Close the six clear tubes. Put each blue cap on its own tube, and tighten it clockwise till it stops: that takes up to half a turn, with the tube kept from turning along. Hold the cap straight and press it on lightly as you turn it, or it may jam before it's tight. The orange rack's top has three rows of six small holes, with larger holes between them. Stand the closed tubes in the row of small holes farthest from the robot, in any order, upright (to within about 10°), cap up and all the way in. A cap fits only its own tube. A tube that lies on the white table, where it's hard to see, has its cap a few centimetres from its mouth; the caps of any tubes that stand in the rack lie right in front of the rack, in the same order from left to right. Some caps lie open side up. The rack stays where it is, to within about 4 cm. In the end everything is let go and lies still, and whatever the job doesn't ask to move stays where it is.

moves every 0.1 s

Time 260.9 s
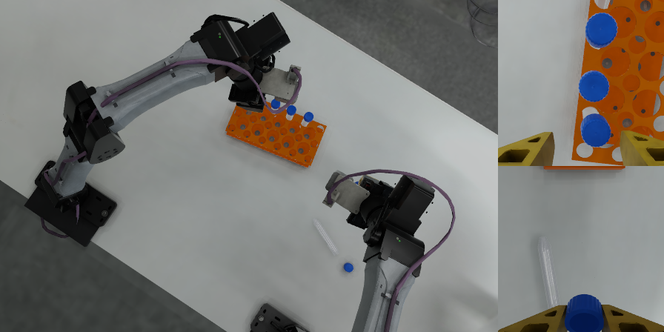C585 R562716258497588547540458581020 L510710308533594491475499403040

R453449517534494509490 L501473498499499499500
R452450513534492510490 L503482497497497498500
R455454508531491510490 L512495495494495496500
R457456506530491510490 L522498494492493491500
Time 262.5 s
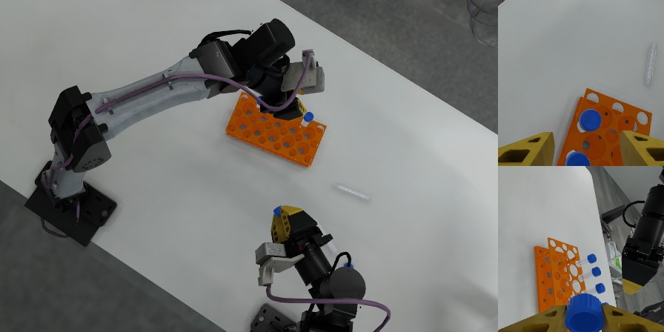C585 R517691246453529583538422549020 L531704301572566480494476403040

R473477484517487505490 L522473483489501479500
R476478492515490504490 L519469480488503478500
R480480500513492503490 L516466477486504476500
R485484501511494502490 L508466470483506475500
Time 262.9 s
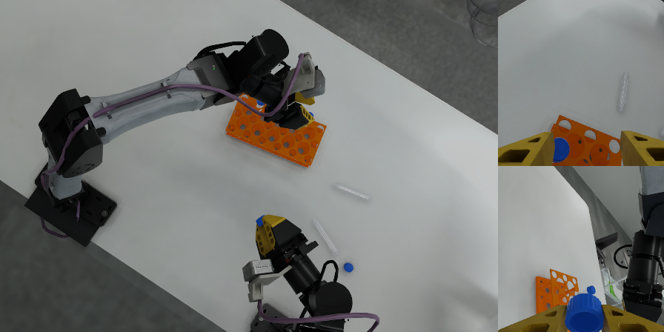C585 R509688243443519580536419545020 L534701295582551472491464407040

R493486502509498501490 L504463465482508474500
R499486502508500501490 L498459461482511474500
R500487502507500500490 L493457459483513474500
R500489502507500500490 L485458460485515476500
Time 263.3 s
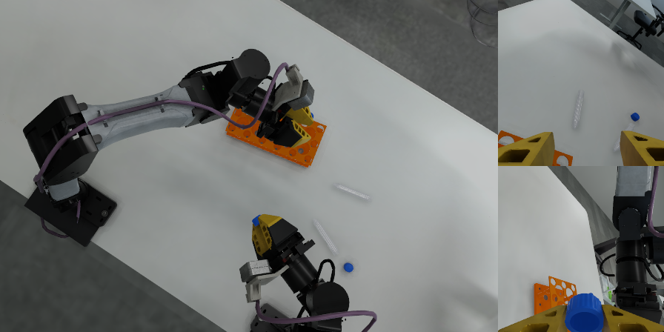C585 R508687243441517579537418544020 L531697284586529459478449417040

R500490501507500500490 L479460460487516477500
R500490501506500500490 L482465468491514481500
R500490501506500500490 L478468469493514483500
R500490501506500500490 L474471468494514484500
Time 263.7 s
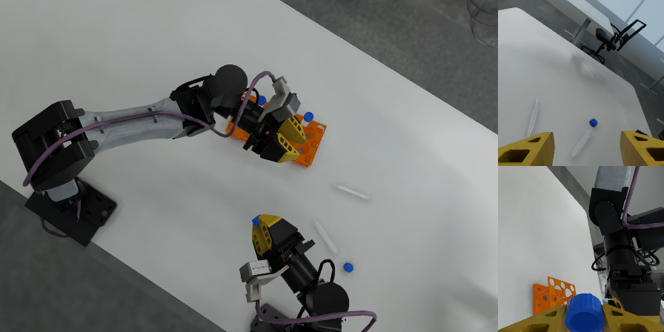C585 R508687243441516579537418544020 L525692275584512447462442427040

R500490501506500500490 L471476468494514486500
R500490501506500500490 L468479467495515488500
R500490501506500500490 L466480468497515488500
R500490501506500500490 L463482467497516489500
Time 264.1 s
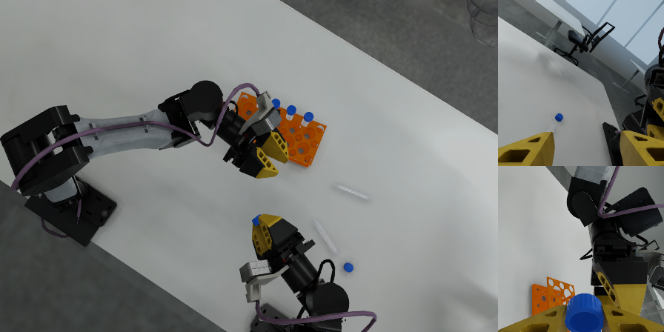C585 R508686244442515580537417543020 L516689266577501436450440438040

R500491501505500500490 L463484468498515490500
R500493501504500500490 L467487471499514491500
R500496500 L471489475500512492500
R500497500 L476490480501510493500
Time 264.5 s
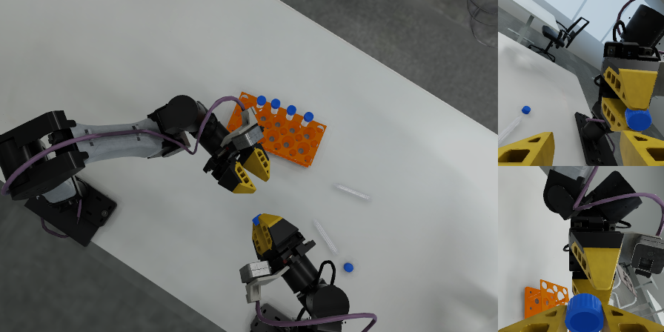C585 R508685244442513580537416540020 L506688258569496427440440447040

L480492484501507494500
L485493485501506494500
L490495486501505495500
L494496487501504496500
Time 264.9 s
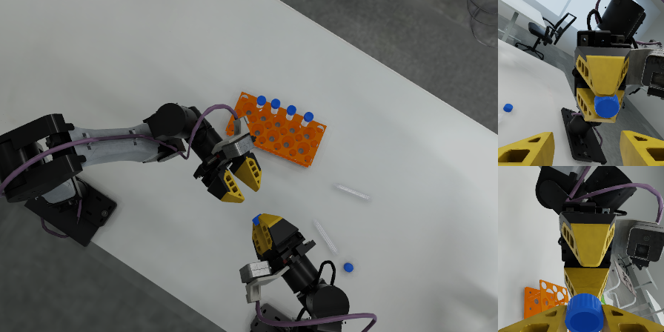C585 R508685244442513580537416540020 L502686254564494424435442451040

L495497489501503497500
L495498490501502497500
L495498490501502497500
L496498492501502497500
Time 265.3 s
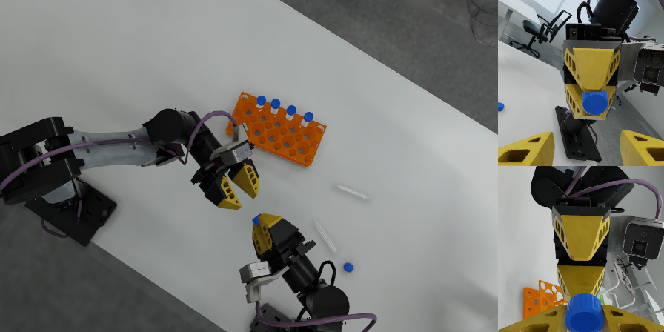C585 R508685244442512580537416540020 L501686250562493422434442452040

L497498495501501497500
L498498497
L499498498
L499498498
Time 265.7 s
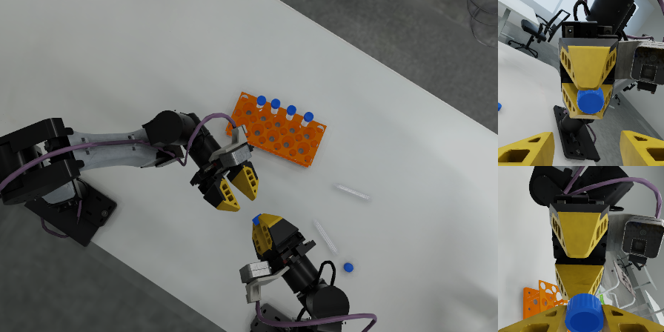C585 R508685244442512580537416540020 L500686249561493421433443453040

L499498499
L499498499
L499498499
hold
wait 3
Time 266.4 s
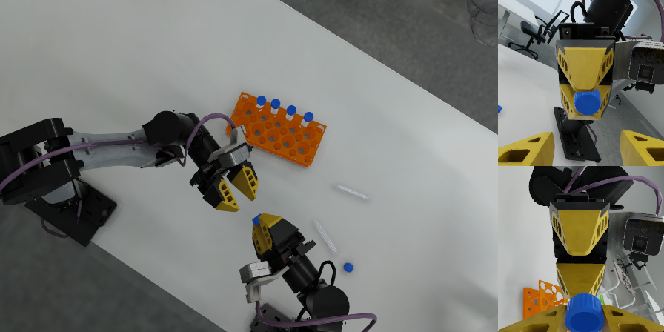C585 R508685244442512580537416540020 L500685249561492421432444453040

hold
hold
hold
hold
L505500496
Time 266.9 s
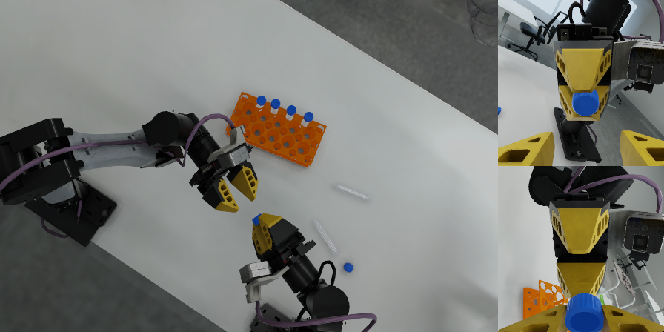C585 R508685244442512580537416540020 L500685249561492421431445453040

L509498492500499499500
L512496489500498498500
L514495492500497497500
L514495497500496497500
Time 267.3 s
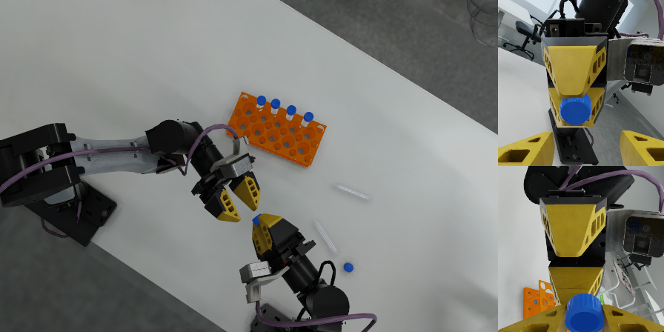C585 R508685244442512580537416540020 L501685244559491420430446454040

L514495500501496498500
L514497500501496499500
L513498499500497499500
L512497498
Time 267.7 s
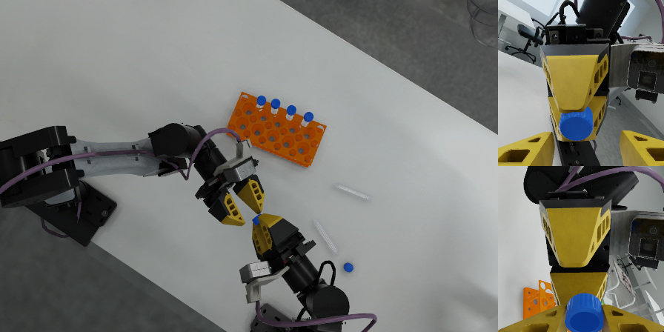C585 R508685244442512580537416540020 L503684243560491421430446453040

L512497498
L512498499
L511500501
L510501503
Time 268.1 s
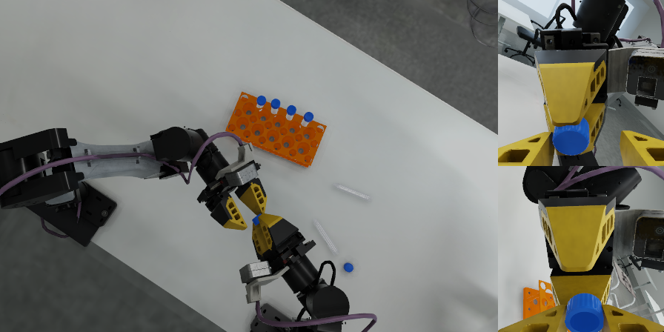C585 R508685244442512580537416540020 L504683241560490421429447453040

L509502504
L509502504
L508502504
L508502504
L508502504
L508502504
L508502504
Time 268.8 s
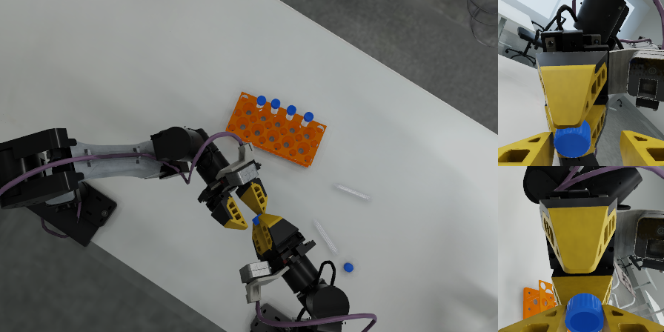C585 R508685244442512580537416540020 L505683242561490421429448452040

L508502504
L506504503
L503504502
L502503501
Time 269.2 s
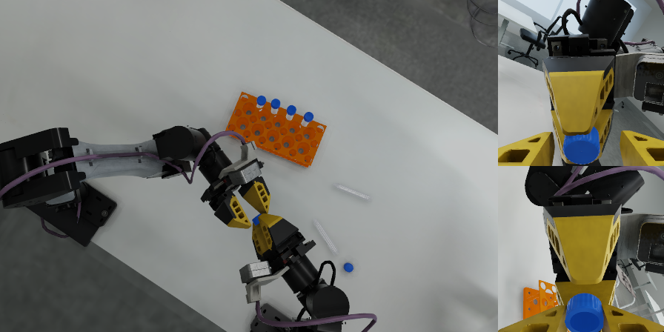C585 R508685244442512580537416540020 L506683242561490422430448452040

L502503501
L501503501
L501503501
L501503501
L501503501
L501503501
L501502501
hold
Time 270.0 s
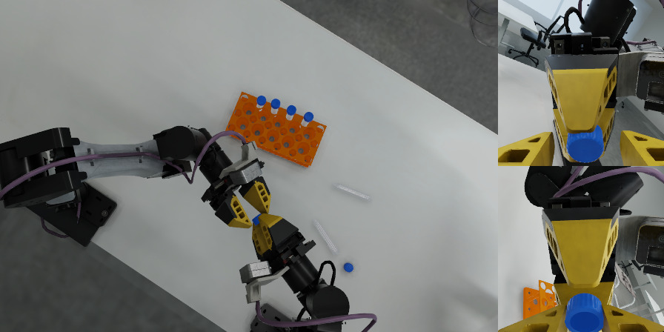C585 R508685244442512580537416540020 L506683242562491422430447451040

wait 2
L500500500500500500492
L500500500500500500492
L500500500500500500484
L500500500500500500484
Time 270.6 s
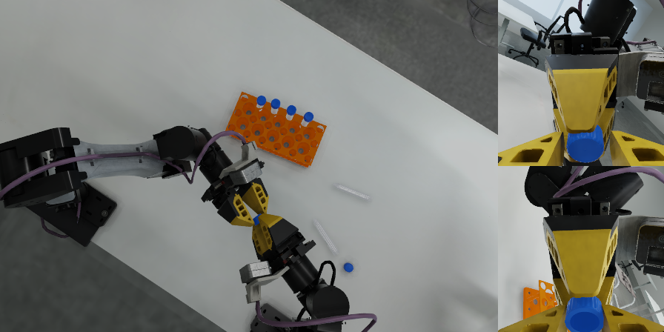C585 R508685244441512580537416540020 L506684242562491422430447451024

L500500500500500500484
L500500500501500500487
L500500500500500500488
L500500500500500500492
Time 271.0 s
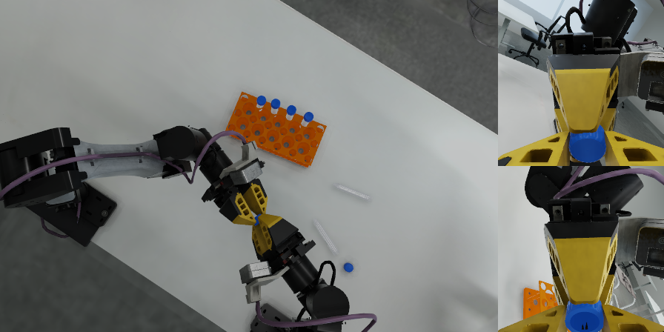C585 R508684244441512580537416540020 L506684242562491422431447451020

L500500500500500500492
R501501500500500500523 L500500500500500500492
R501501500500500500523
R500500500500500500517
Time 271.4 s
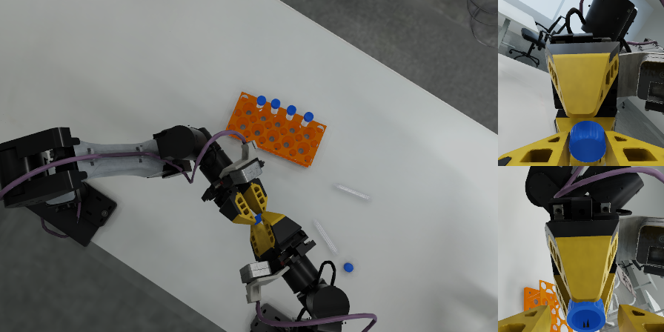C585 R508685244441512580537416540041 L506684242562491422431447451020

hold
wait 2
R508499491499501501500
R517497482
R520499483493502505500 L498503504497500507490
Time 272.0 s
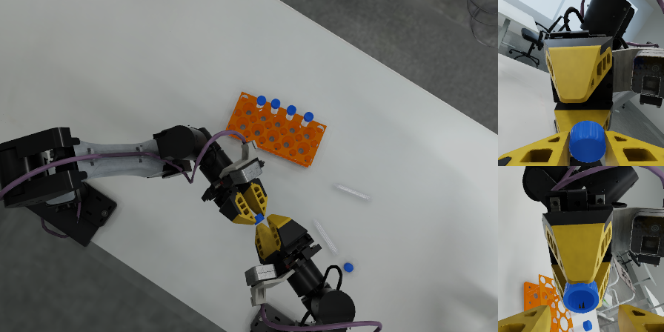C585 R512684242444512582539416538041 L506684242562491422431447451020

R515500487489502508500 L496506508493500514490
R508504497484502512511 L493509512489501520490
R508503505481504515511 L490509514487501523490
R510500511480507516506 L487509515486501524490
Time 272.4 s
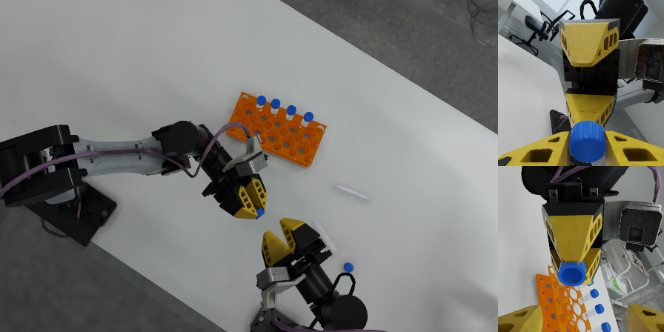C585 R515685240446516582547424546051 L506686245564494423439434455020

R512500513480510517500 L484508513485502524490
R514500514480512517500 L482505510484502523490
R516501514480513517500 L482504510484502523490
R516501515480514517500 L482503510484502523490
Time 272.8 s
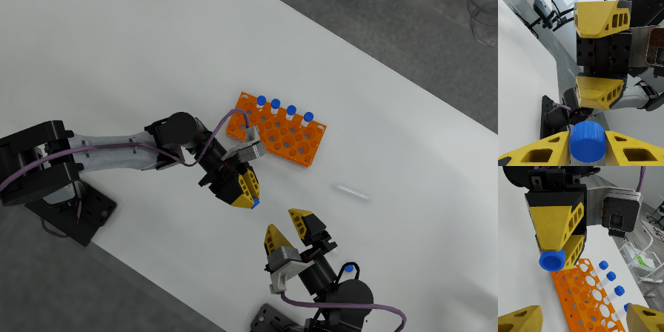C585 R518688244450526582564447556051 L504691250566498425460414468020

R517502515481515517500 L482503510484502523490
R517503514481516516500 L481503509484502523490
R517503514481516516500 L480504508483502523490
R518503514481516516500 L480504507483502523490
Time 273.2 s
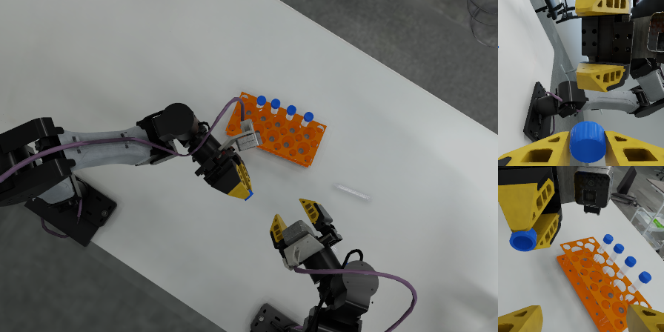C585 R523692248456537582579471555051 L501693254568501426481404482020

R518501514482517516500 L480504507483502523490
R517503513482517516500 L480504507482502522490
R517505512482517515500 L480504507482502522490
R517505512483518515500 L479504506482502522490
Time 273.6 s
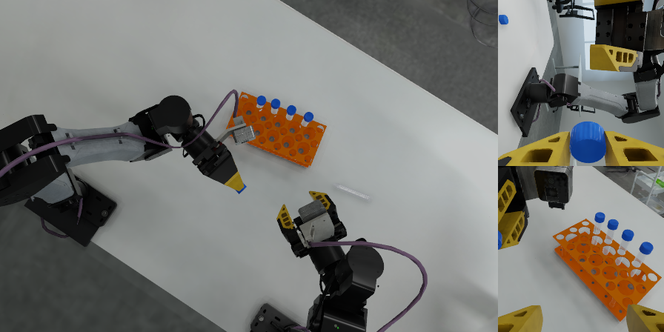C585 R526695251462546580589494545051 L497696257568503427502400498020

R517505511483518514500 L479503505482502522490
R518506511483519514500 L478502504482502521490
R518506511483519514500 L479502504481502521490
R518506510484519514500 L480503502481501521490
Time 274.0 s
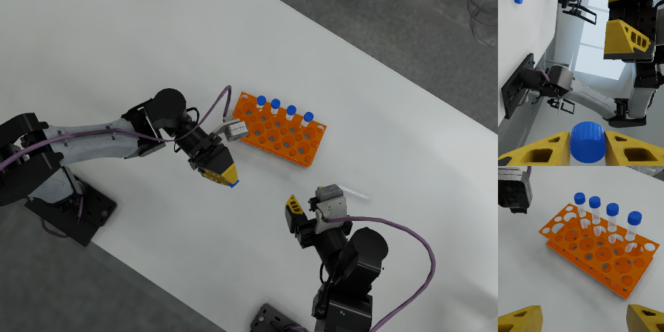C585 R530698254469556577595514528051 L493698260569504428522404516020

R518507509484520513500 L481502501482501520490
R518507508484520513500 L487500495485502516490
R518508508484521512500 L493499490488502512490
R518508508484521512500 L495498490492502508490
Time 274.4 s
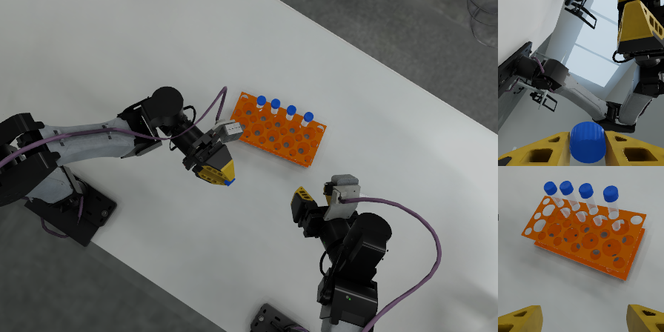C585 R534702255475565572595530506052 L492699260569505428536411529020

R518509507484521512500 L494498492495502505490
R518509507485522511500 L494498495497502502490
R518510506485522510500 L494498496
R518510505485523510500 L494498496
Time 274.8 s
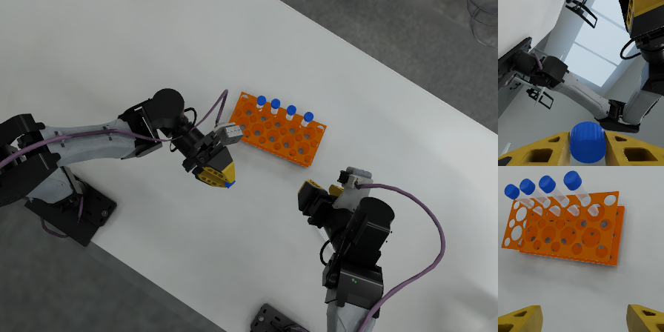C585 R538706257481574565590540481052 L492699259569505427538413531020

R519510505485523509500 L494498497
R519510504485524509500 L494498496
R519511503485524508500 L494498496
R518511502485525507500 L494498496
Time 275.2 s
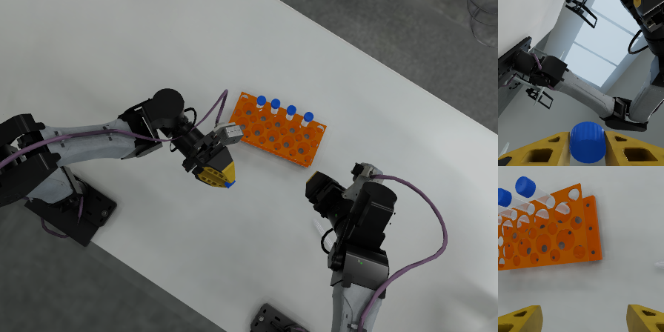C585 R541709258486581557581543459052 L492699259569505427539413531020

R518512501485525506500 L494498497
R519512500485525506500 L494498496
R519513499485525505500 L495497497
R519513499486526504500 L495497497
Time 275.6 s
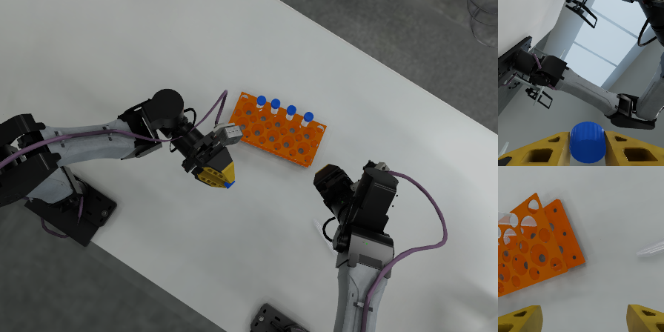C585 R545714259493588546563540433052 L492699259569505427539414531020

R518513498486526503500 L495497497
R515508497490519502500 L495497497
R514507497490518501500 L495497497
R513506496491517500500 L495497497
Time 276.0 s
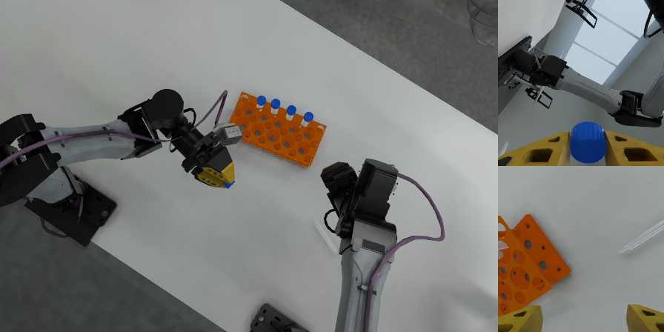C585 R548717259498593538547534418052 L491700259569505427539414532020

R513506498491516500500 L496497497
R511505497492512499500 L496496498
R510504497493511499500 L497496498
R510504497493511499500 L498497499
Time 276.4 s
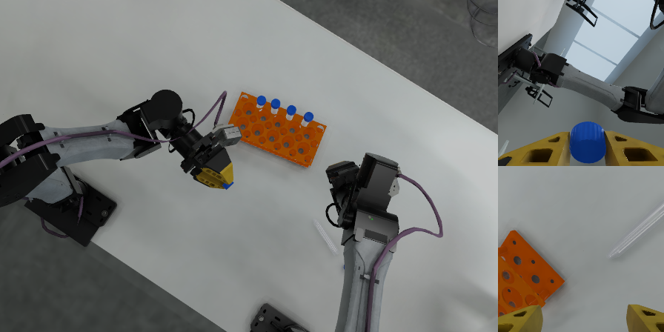C585 R550719259501595532535529411052 L491699259568504427539414532020

R511505497492512498500 L498497499
R512506497492513498500 L498497499
R510505497493510498500 L498497499
R508502497495506498500 L498498499
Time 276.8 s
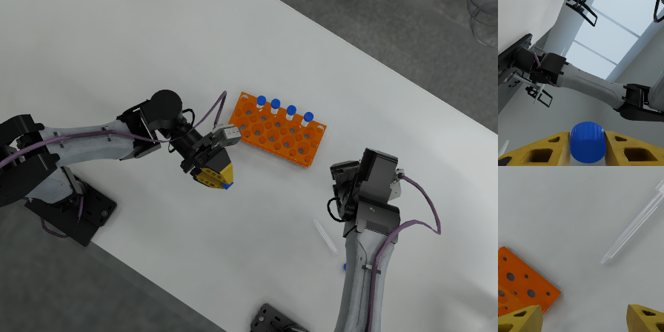C585 R552721259503596527526525407052 L491699258568504427539414531020

R506500497496503498500 L498498499
R505499498497502498500 L499498499
R505499499497501498500
R505499499497501498500
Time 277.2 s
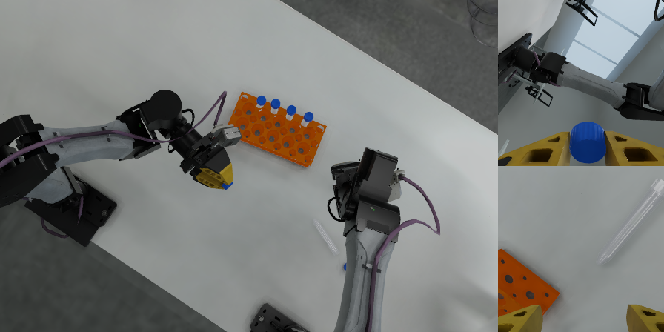C585 R552721259504597526524524406052 L491699258568504427539414531020

R505499499497501498500
R505499499497501498500
R505500499497500497500
R505500499498500497500
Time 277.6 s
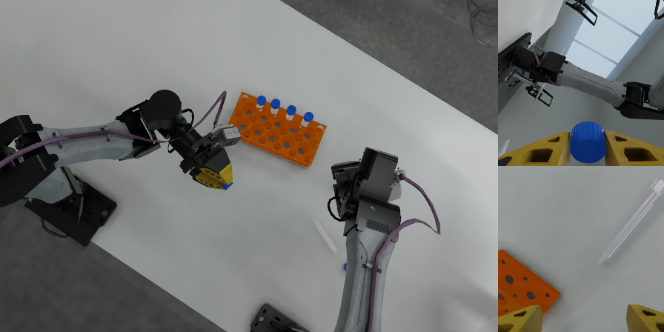C585 R552721259504597526524524406052 L490699258568504427539413531020

R505500499498500497500
R505500499498500498500
R504500499498500498500
R504500499498500498500
R504500499498500498500
R509504498494507497500
R513509497490515497500
R517513495488521497500
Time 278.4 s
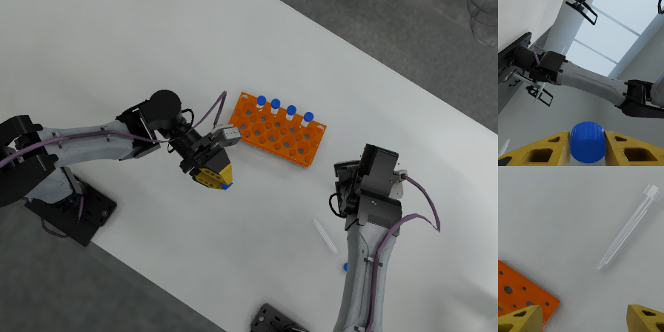C585 R554722260507597521517520403052 L490699258568504426539413531020

R517514492487524496500
R517514489486526495500
R518512489486527494500
R517512488487526493500
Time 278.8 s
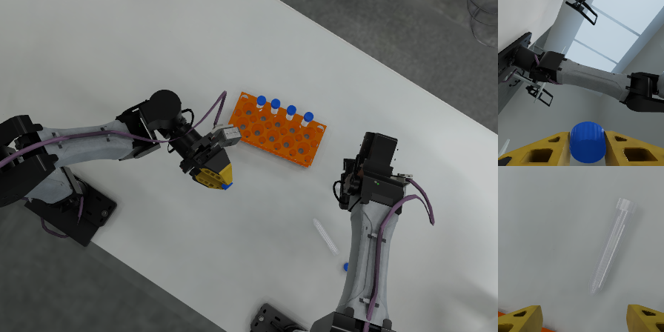C585 R558726260512599510496511401052 L490699258568504426539413531020

R515511487488523493500
R512508486489518494500
R509507489491513495500
R507506490493510495500
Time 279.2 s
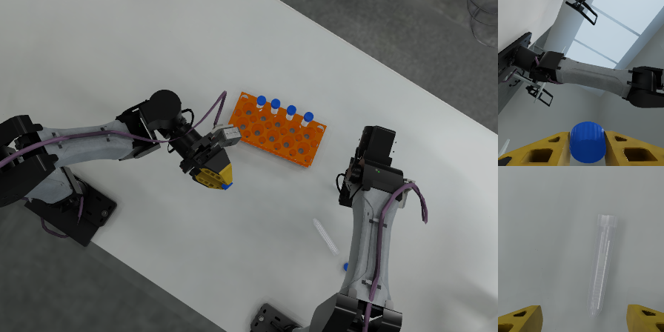C585 R561730260517599500477504403052 L490699258568504426539413531020

R506508491493507496500
R506509491493506496500
R505510492493505496500
R505506492494504497500
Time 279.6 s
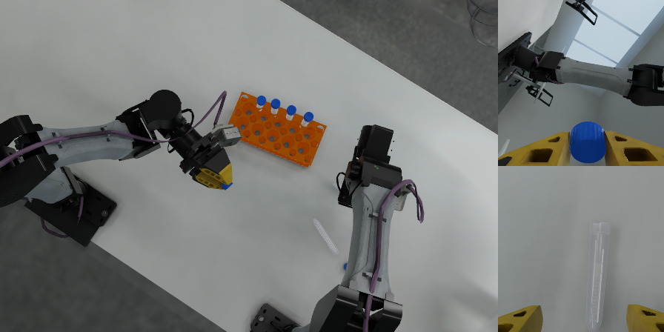C585 R562733259519598496470502405052 L490699258568504426539413531020

R504503493495502497500
R503501494496501497500
R503501494495500498500
R502501494495500498500
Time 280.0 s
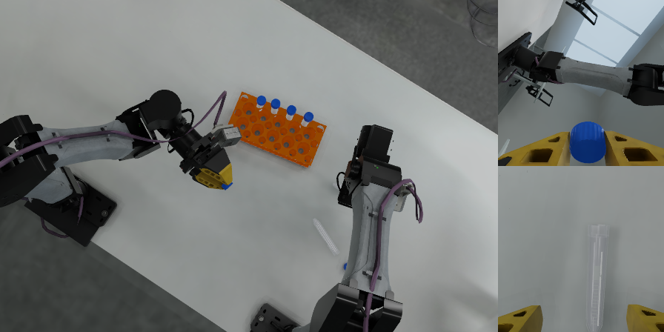C585 R562733259520598496468502405052 L490699258568504426539413531020

R502501494496500498500
R502501494496500498500
R502501494495500498500
R502501494495499498500
R502501494495499498500
R502501494495499498500
R502501494495499498500
R502501494495499498500
R501509494495501498500
R499517494496503499500
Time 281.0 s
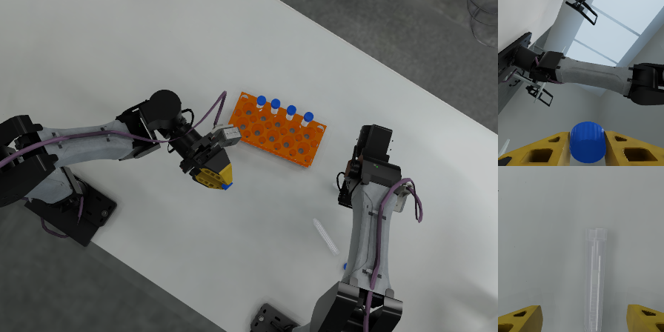C585 R563734258521598494468501405052 L490699258568504426539413531020

R497519495497504499500
R497520495498503499500
R497518495498502499500
R498517496
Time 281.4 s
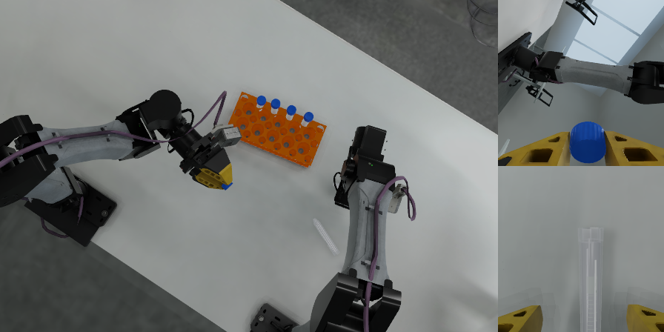C585 R562738258521597492465500406052 L490699258568504426539413531020

R499514497499502500500
R499514497
R499514496
R499515495
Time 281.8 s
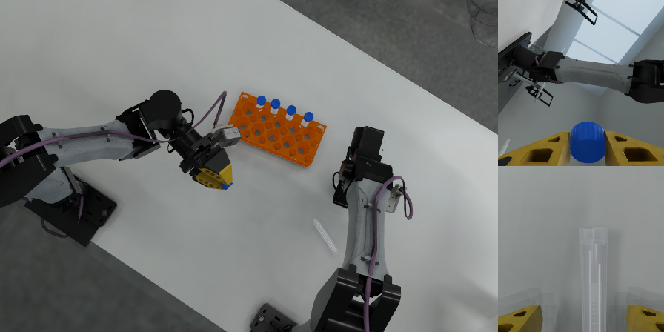C585 R562741258521597493464501407052 L490699258568504426539413531020

R499514495
R499511495
R499508495
R499506495
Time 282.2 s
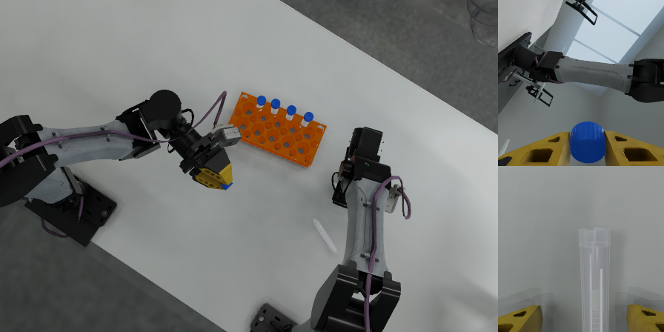C585 R562743258521597493464501407052 L490699258568504426539413531020

R498506494
R498506494
R498506494
R498505494
R498505494
R498505494
R498505494
R498505494
R499505494
R499504496
